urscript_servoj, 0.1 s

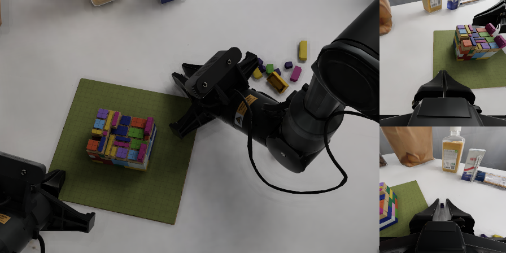R joints 46 128 -34 0 -64 -1, 376 -80 19, 79 45 -42, 50 -87 0, 14. L joints -32 103 -15 1 -43 2, 271 133 13, 62 -40 -68, -54 -84 0, 0. Camera 8 -3 688, 39 -9 -92, -27 -96 -2
servoj([0.7970, 2.2397, -0.5941, 0.0069, -1.1157, -0.0243]) # right
rq_move(219) # right
servoj([-0.5590, 1.8016, -0.2618, 0.0182, -0.7477, 0.0271]) # left
rq_move(255) # left

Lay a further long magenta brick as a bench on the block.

servoj([0.7815, 2.0736, -0.6005, 0.0058, -0.8510, -0.1098]) # right
rq_move(216) # right
servoj([-0.5617, 1.7962, -0.2660, 0.0144, -0.7070, 0.0251]) # left
